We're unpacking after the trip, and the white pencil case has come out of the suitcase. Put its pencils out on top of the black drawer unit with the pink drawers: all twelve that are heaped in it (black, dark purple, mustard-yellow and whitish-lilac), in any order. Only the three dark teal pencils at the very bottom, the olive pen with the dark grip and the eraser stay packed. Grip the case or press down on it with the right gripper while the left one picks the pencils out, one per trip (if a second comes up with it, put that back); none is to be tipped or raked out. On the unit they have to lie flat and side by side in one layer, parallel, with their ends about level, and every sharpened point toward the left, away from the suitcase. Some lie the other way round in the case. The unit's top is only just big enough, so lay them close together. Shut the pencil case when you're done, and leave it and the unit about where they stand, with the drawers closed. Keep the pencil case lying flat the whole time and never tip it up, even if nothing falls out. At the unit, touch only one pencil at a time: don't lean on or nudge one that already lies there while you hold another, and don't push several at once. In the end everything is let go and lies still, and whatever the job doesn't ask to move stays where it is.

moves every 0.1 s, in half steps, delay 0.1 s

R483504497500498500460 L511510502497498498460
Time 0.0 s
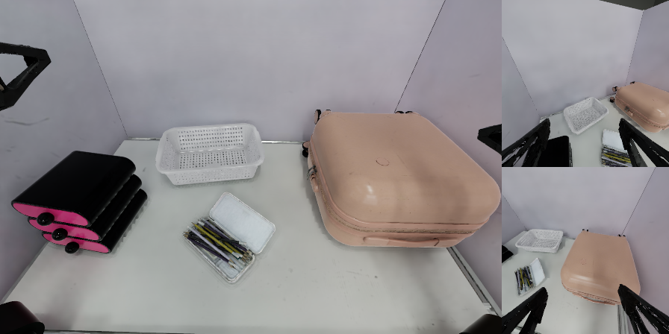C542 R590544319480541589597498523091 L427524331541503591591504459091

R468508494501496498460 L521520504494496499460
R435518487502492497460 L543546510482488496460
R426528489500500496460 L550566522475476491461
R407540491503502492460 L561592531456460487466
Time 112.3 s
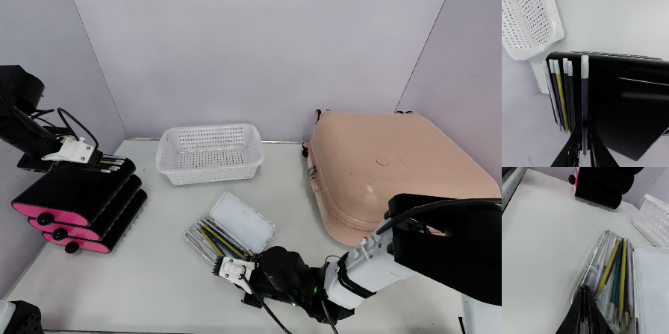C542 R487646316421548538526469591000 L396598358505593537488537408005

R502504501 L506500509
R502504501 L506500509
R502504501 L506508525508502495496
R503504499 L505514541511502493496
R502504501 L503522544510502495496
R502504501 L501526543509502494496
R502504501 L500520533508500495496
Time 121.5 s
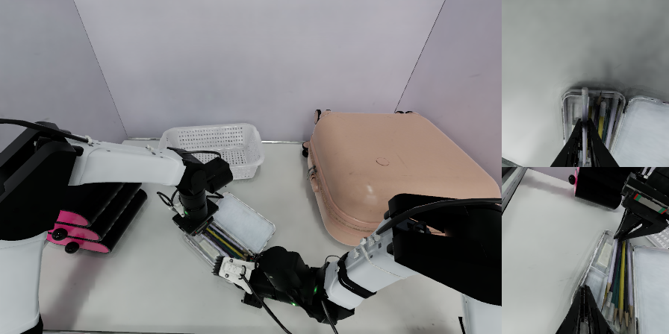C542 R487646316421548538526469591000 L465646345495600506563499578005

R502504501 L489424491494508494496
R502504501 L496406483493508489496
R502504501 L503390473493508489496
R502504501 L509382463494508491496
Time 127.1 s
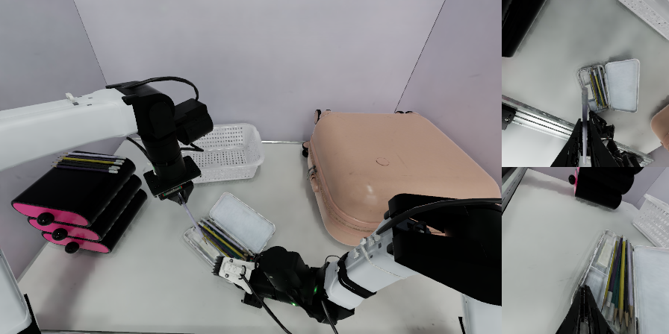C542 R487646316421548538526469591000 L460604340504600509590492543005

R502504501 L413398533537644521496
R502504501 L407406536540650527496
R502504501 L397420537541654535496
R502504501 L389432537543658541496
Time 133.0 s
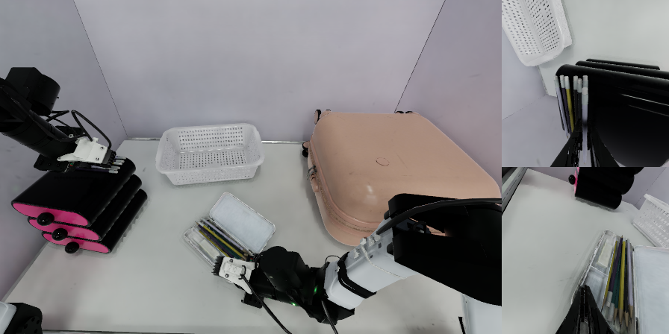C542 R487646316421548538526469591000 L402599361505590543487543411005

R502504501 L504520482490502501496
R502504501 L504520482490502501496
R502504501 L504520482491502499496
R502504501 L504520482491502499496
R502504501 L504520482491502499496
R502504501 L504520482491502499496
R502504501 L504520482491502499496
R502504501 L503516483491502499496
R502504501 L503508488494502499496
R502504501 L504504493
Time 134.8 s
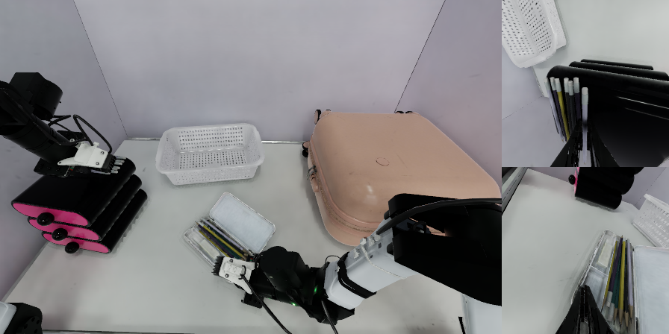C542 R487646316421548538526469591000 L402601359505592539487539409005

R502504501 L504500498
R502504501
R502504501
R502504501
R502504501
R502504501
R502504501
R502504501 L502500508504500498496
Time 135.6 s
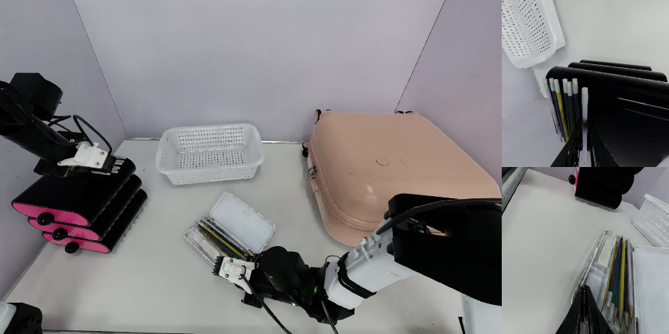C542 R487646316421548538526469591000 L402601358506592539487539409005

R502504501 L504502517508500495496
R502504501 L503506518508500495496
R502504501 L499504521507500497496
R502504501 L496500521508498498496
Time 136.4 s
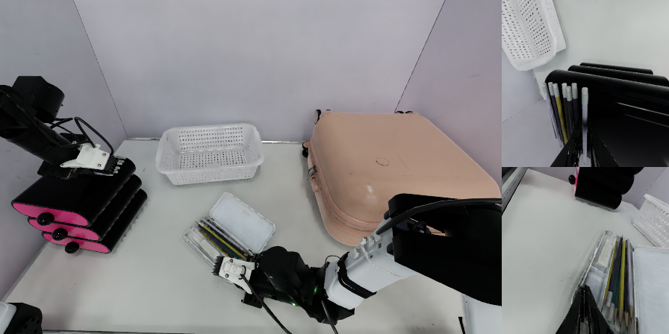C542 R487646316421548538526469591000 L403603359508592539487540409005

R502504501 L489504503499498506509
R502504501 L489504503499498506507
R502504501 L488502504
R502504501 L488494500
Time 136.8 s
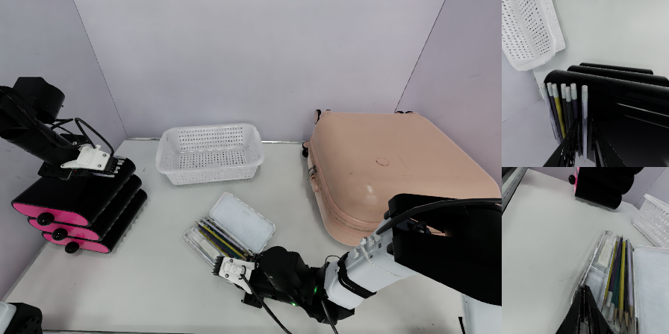C542 R487646316421548538526469591000 L403603359508592539486540409014

R502504501 L489486495
R502504501 L488466485501496506500
R502504501 L489446476502496504500
R502504501 L511420467501480498500
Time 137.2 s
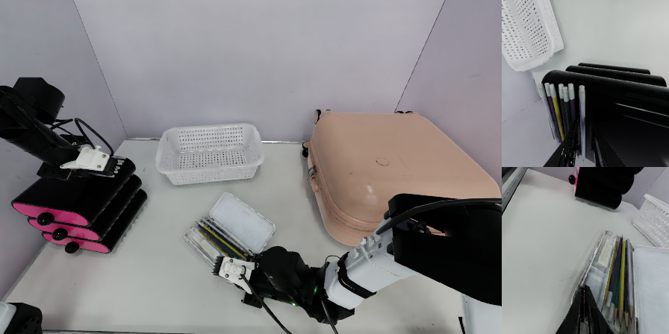C542 R487646316421548538526469591000 L403603357508593536486537408014

R502504501 L534396465503464492500
R502504501 L575402467498434480500
R502504501 L607424465490408470500
R502504501 L620456471482380461500
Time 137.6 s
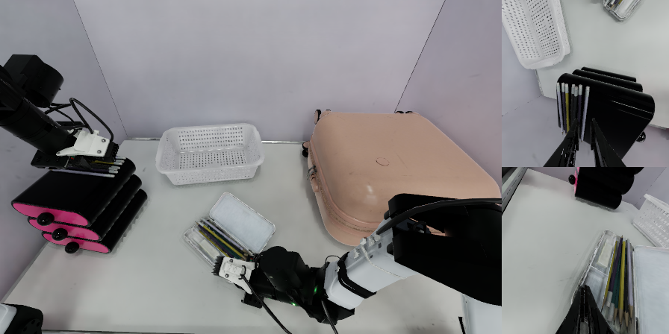C542 R487646316421548538526469591000 L417589352509592537509537407014

R502504501 L619480480475358456500
R502504501 L619502494471340456500
R502504501 L627510501469324455500
R502504501 L641516506471310456500
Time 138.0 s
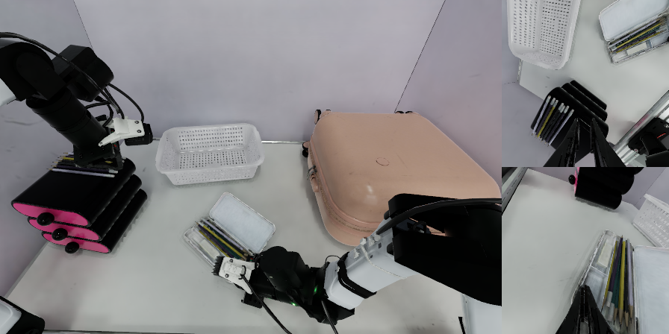C542 R487646316421548538526469591000 L434589350507596527558518421014

R502504501 L656524508471298456500
R502504501 L662542509471288460500
R502504501 L668558511468278464500
R502504501 L663584510470274469500
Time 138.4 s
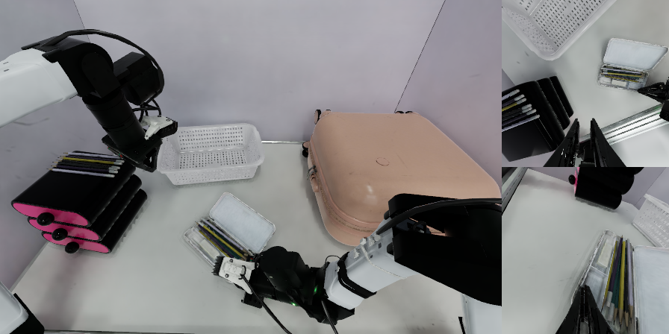C542 R487646316421548538526469591000 L449593350505598519591503460014

R502504501 L660608508471272475500
R502504501 L645634506471278482500
R502504501 L630656504474286486500
R502504501 L609674503479318492500
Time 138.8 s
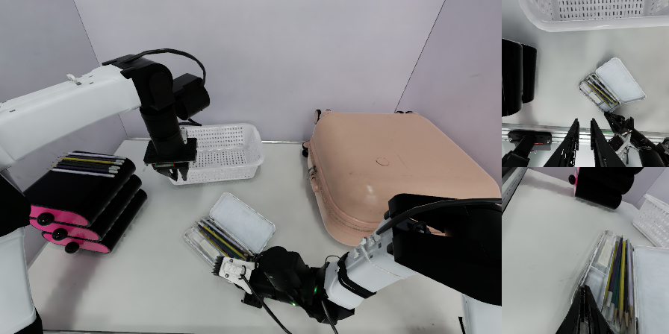C542 R487646316421548538526469591000 L463605351500600508597498524014

R502504501 L590686507486352496500
R502504501 L568678512497392498500
R502504501 L544662513500432500500
R502504501 L527610521508462498500
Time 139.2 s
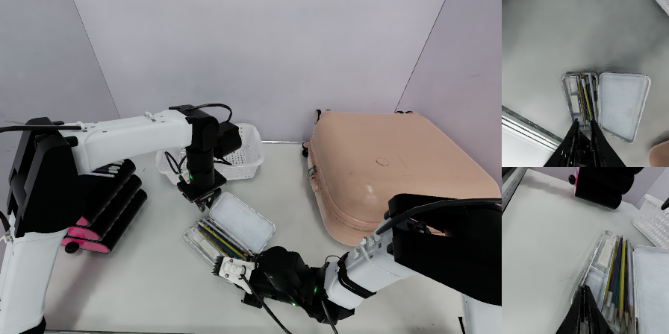C542 R487646316421548538526469591000 L472633347493600496570508571014

R502504501 L522572528513478494500
R502504501 L515550526512486496500
R502504501 L509542520508490498500
R502504501 L505530515506492501500
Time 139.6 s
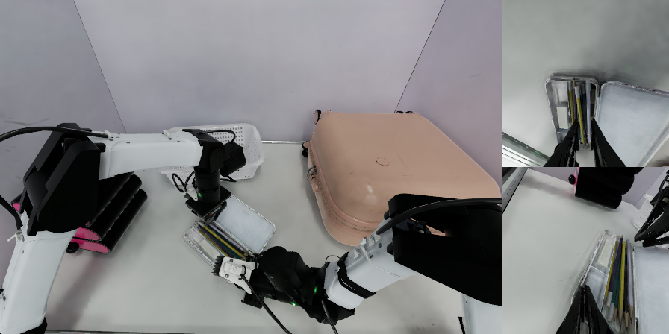C542 R487646316421548538526469591000 L475641349496600499565503576014

R502504501 L501520513506494501500
R502504501 L499514509503494502500
R502504501 L496510507502494504500
R502504501 L496508507502494504500
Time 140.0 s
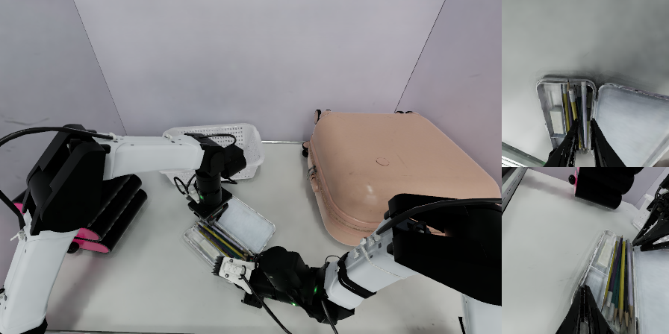C542 R487646316421548538526469591000 L476643350498600499565502576014

R502504501 L496508507502494504500
R502504501 L496508507504494505500
R502504501 L496508507504494505500
R502504501 L496508507504494505500
R502504501 L496508507504496505500
R502504501 L496508507504496505500
R502504501 L496508507502496504500
R502504501 L494508506502496504500
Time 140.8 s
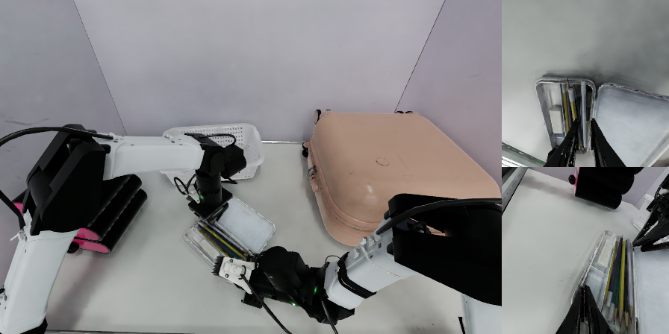C542 R487646316421548538526469591000 L476643350498600500564502577014

R502504501 L494508506502496504500
R502504501 L494508506502496504500
R502504501 L494508506502496504500
R502504501 L492518509501496506500
R502504501 L490530512501496506500
R502504501 L488536511501498506500
R502504501 L488536511
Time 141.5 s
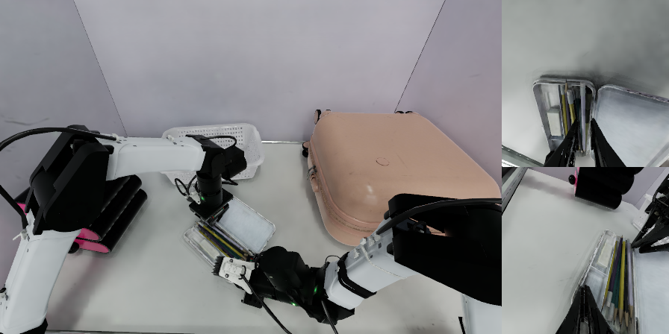C542 R487646316421548538526469591000 L476645350497600499564503577014

R502504501 L490524512
R502504501 L490514515505498503500
R502504501 L493504515505498503500
R502504501 L494500510
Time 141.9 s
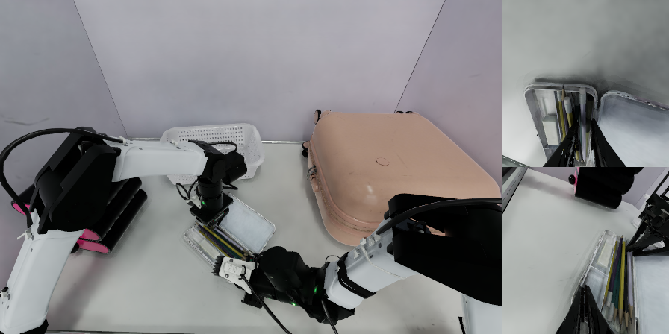C542 R487646316421548538526469591000 L476648350497600499564503577014

R502504501 L492500509
R502504501 L492500509
R502504501 L492500509
R502504501 L492500509
R502504501 L492500509
R502504501 L493500507
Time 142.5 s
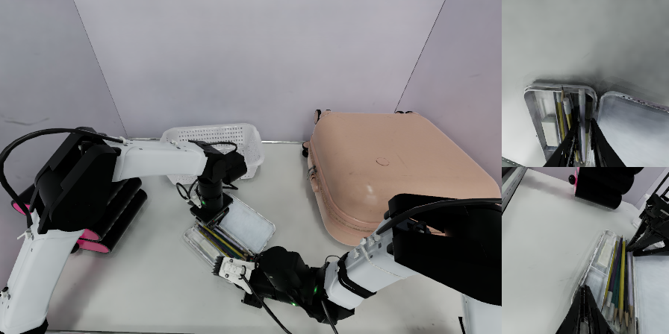C542 R487646316421548538526469591000 L476648351496600500564502577014

R502504501 L496500507
R502504501 L496500507
R502504501 L497500505
R502504501 L497498505
R502504501 L497498505
R502504501 L497498505
R502504501 L497498505
R502504501 L497498505
R502504501 L497498505
R502504501 L497498505
R502504501 L497498505502498501487
R502504501 L497498505500498500487
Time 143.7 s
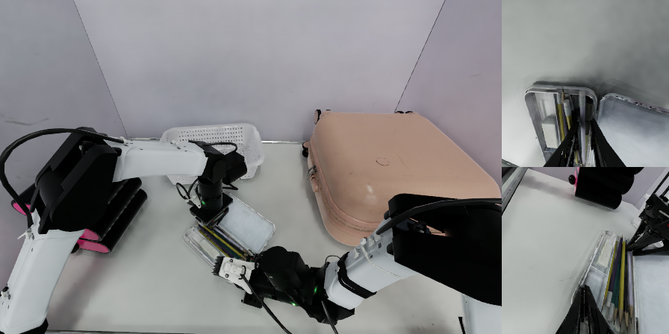C542 R487646316421548538526469591000 L475648351495600500563503577006

R502504501 L498498503501498498495
R502504501
R502504501
R502504501
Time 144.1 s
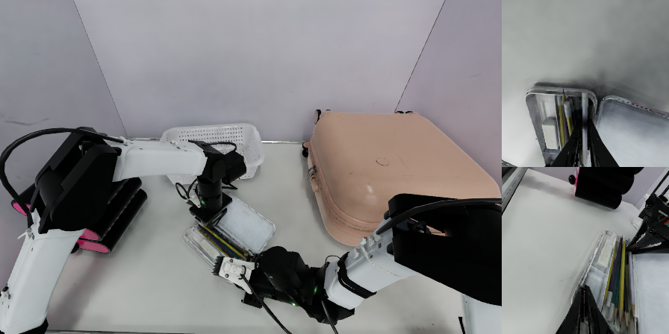C542 R487646316421548538526469591000 L475648351495600501563503578005

R502504501
R502504501
R502504501 L507470504502500497496
R502504501 L509442508506500494496
R502504501 L509422508506500494496
R502504501 L509404508506500494496
R502504501 L508386503506500494496
R502504501 L506374494503500495496
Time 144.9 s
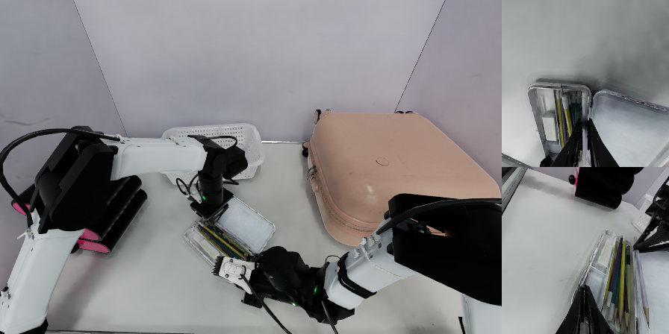C542 R487646316421548538526469591000 L476642353497600502563501578005

R502504501 L513378487
R502504501 L521386478
R502504501 L529414469
R502504501 L533438462
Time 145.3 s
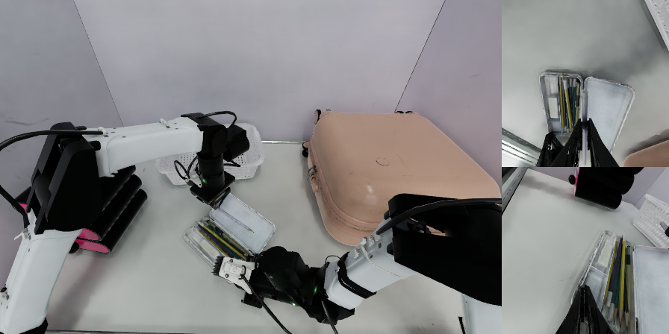C542 R487646316421548538526469591000 L480626354500600505561496579005

R502504501 L526466462496504502496
R502504501 L514486471495504504496
R502504501 L502522478490502508496
R502504501 L501544484489502510496
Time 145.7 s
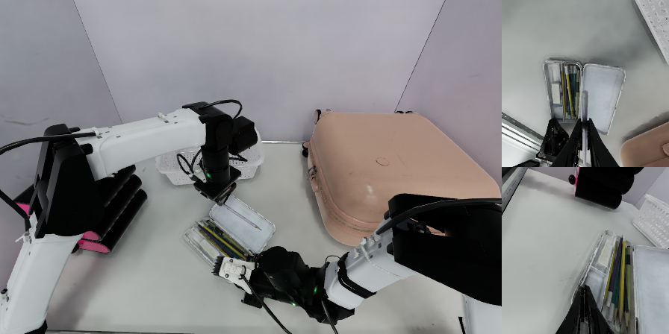C542 R487646316421548538526469591000 L482623351499600505562497578005

R502504501 L501542487490502508496
R502504501 L503530488493502507496
R502504501 L503516488
R502504501 L506506490
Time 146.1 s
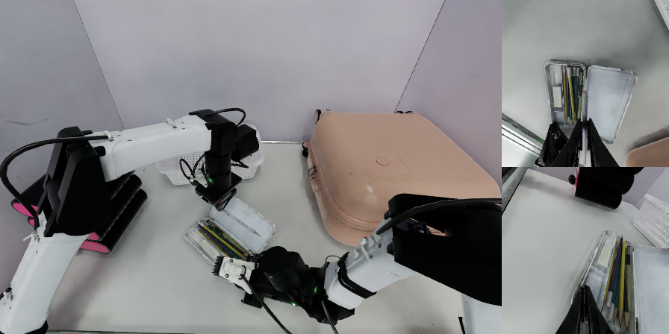C542 R487646316421548538526469591000 L482628351496600502562501578005

R502504501 L505506492
R502504501 L505506492
R502504501 L506506490
R502504501 L505506492
R502504501 L505506492
R502504501 L505506492
R502504501 L505506492
R502504501 L505506492
R502504501 L504504490
R502504501 L503502492
R502504501 L503498495
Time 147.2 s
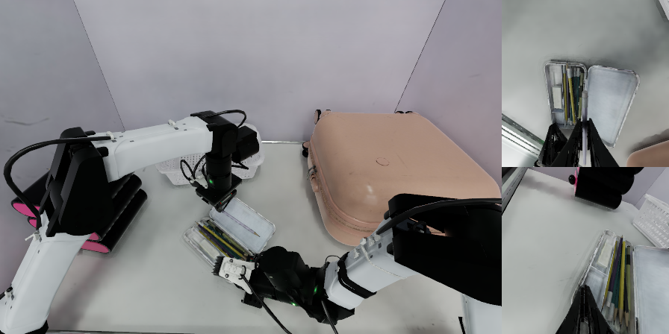C542 R487646316421548538526469591000 L482629351495600501562502578005

R502504501 L503496495
R502504501 L503498495
R502504501 L503498495
R502504501 L503496495
R502504501 L503496495
R502504501 L503498495
R502504501 L503498495
R502504501 L503498495
R502504501 L499484494499502497496
R502504501 L496470495
R502504501 L484440495500504496496
R502504501 L475412494504506493496
R502504501 L459382493508532491496
R502504501 L442356494514560490496
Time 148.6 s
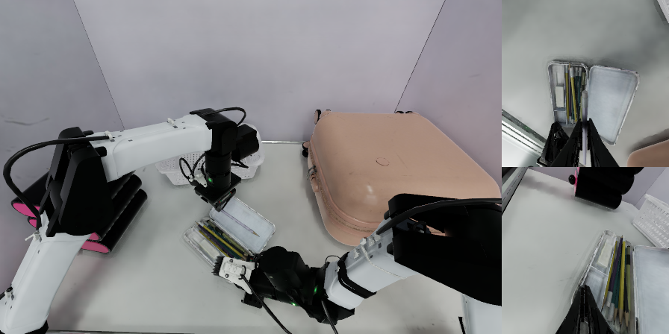C542 R487646316421548538526469591000 L480626349495600500564503577005

R502504501 L427338496521588489496
R502504501 L413340495525608494496
R502504501 L400362489528626504496
R502504501 L394386488529638514496
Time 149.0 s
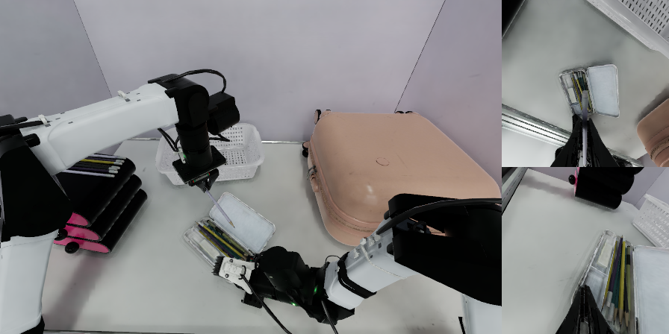C542 R487646316421548538526469591000 L470604349503599511589492545005

R502504501 L388406491531648522496
R502504501 L383414495535654527496
R502504501 L377426496536656532496
R502504501 L375434497539660536496
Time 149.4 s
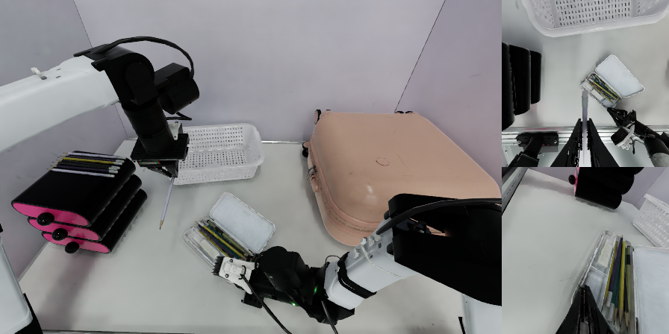C542 R487646316421548538526469591000 L451592347504598520597501476005

R502504501 L372444500541662540496
R502504501 L369454503543664544496
R502504501 L363462508543664548496
R502504501 L358466512544662551496
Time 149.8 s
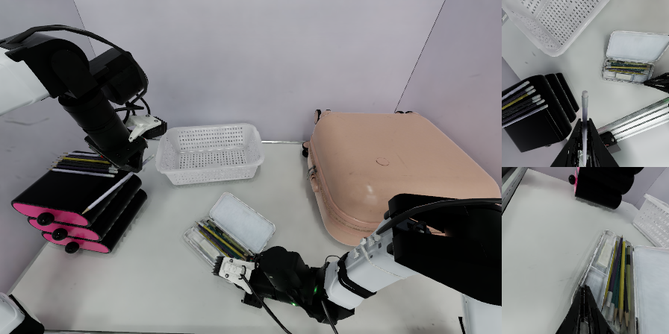C542 R487646316421548538526469591000 L435588346504596527571516432005

R502504501 L355480520543658553496
R502504501 L355496527540654553496
R502504501 L378522537533632545496
R502504501 L402542547529612537496
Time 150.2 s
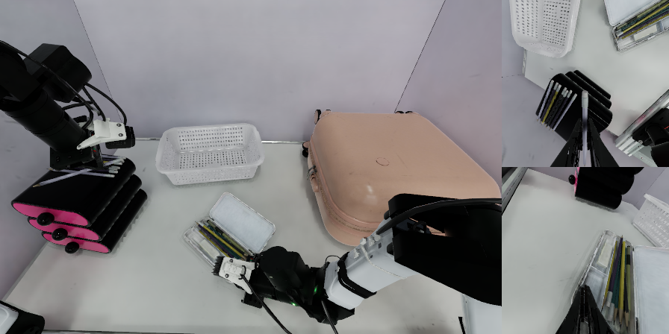C542 R487646316421548538526469591000 L412589347502594535521533408005

R502504501 L435548551523586524496
R502504501 L469542554520562513496
R502504501 L500518552521544504496
R502504501 L507512545518530497496
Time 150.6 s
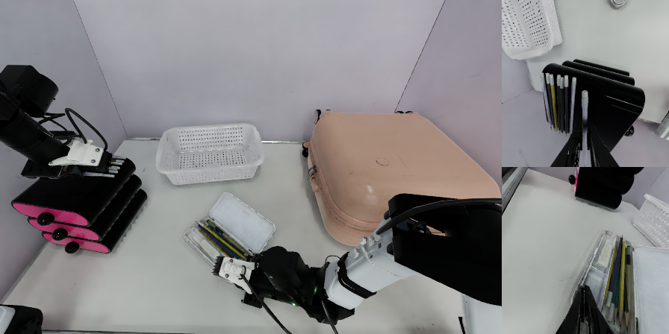C542 R487646316421548538526469591000 L404597352503593537493537407005

R502504501 L506506532514518497496
R502504501 L506500525512512496496
R502504501 L507500511507510497496
R502504501 L504502500503508499496
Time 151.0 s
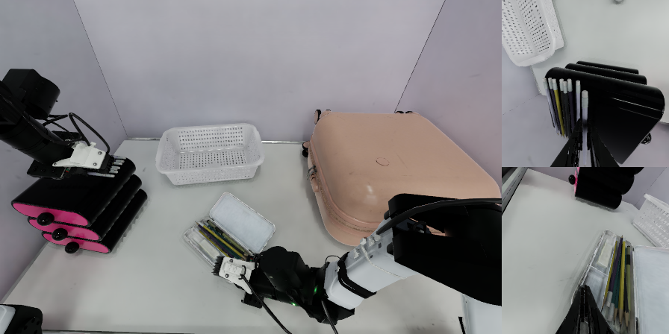C542 R487646316421548538526469591000 L404598353504592539490539408005

R502504501 L504504500500508500496
R502504501 L504504500501506498496
R502504501 L504502500501506498496
R502504501 L504502500501506498496
R502504501 L504502500501506498496
R502504501 L504500500501506498496
R502504501 L504502500501506498496
R502504501 L504500500501506498496
R502504501 L504500500503506499496
R502504501 L504500500503506499496
R502504501 L504500500503506499496
R502504501 L504500500501506498496
R502504501 L504500500501506498496
R502504501 L505508510505506496496
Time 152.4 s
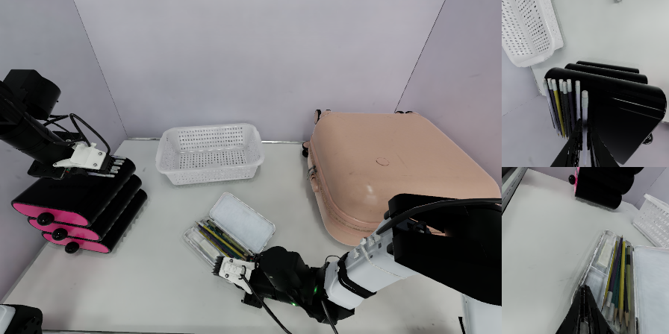C542 R487646316421548538526469591000 L404598353504592538489538408005

R502504501 L504514519509506494496
R502504501 L502522523509506494496
R502504501 L500520526510504492496
R502504501 L500510526511504493496
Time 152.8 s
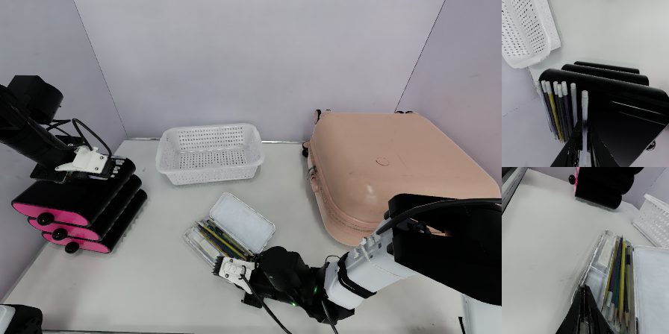C542 R487646316421548538526469591000 L403602354504593538488538408005

R502504501 L502508523509504494496
R502504501 L504502519509506494496
R502504501 L507498516509506494496
R502504501 L505502508505504496514
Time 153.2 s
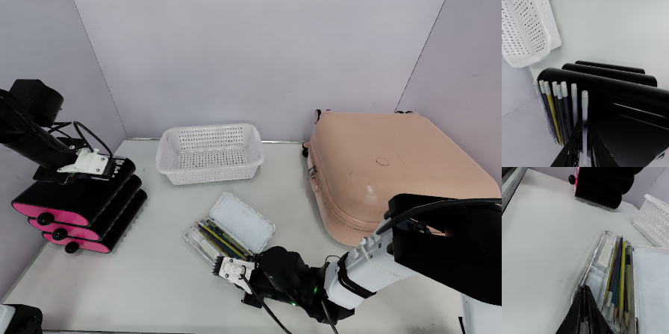C542 R487646316421548538526469591000 L403603355504592539488539409005

R502504501 L503504499500504500509
R502504501 L503502499500504500507
R502504501
R502504501 L501496494
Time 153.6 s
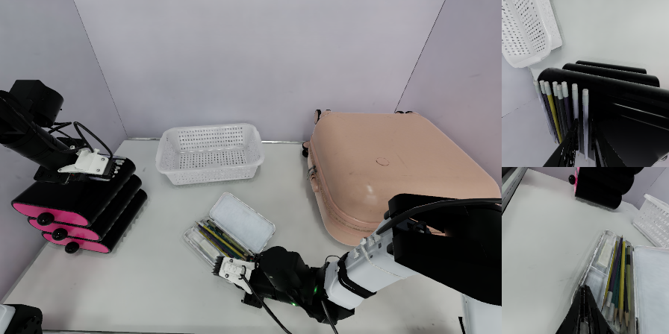C542 R487646316421548538526469591000 L403603355504592539488539409014

R502504501 L501488491
R502504501 L502470482501504498500
R502504501 L501452472
R502504501 L516426463501490494500
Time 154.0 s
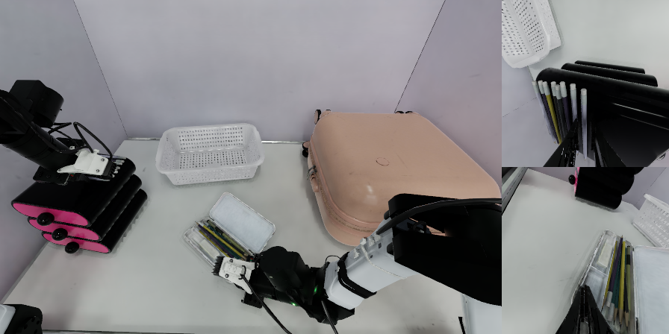C542 R487646316421548538526469591000 L402603354504593537488537408014

R502504501 L532402461505476489500
R502504501 L569402465502448478500
R502504501 L599418466496426469500
R502504501 L615448471489400460500
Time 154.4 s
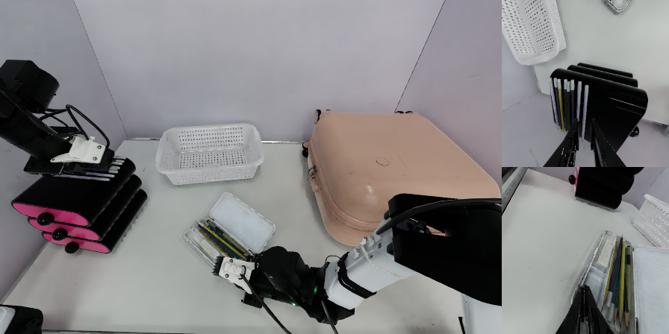C542 R487646316421548538526469591000 L411590350505592539502539408014

R502504501 L616472476483380456500
R502504501 L613494486479362454500
R502504501 L613502493478350453500
R502504501 L620506497480340452500
